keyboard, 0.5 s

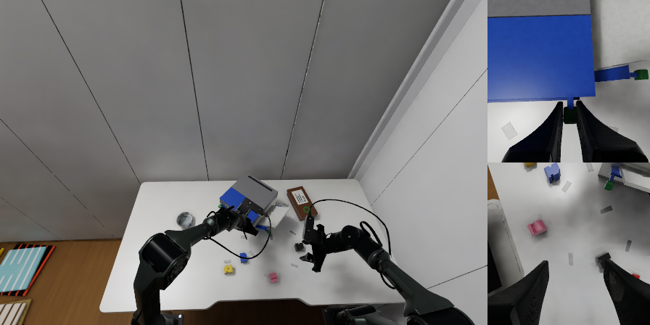R 238 817 306, -44 88 15, 31 0 95, 58. L 26 865 439, 31 87 40, 79 0 -62, 13. Camera 985, 1 74 67, 100 -2 0

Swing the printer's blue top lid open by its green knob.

L> d4 r42 w5 x10
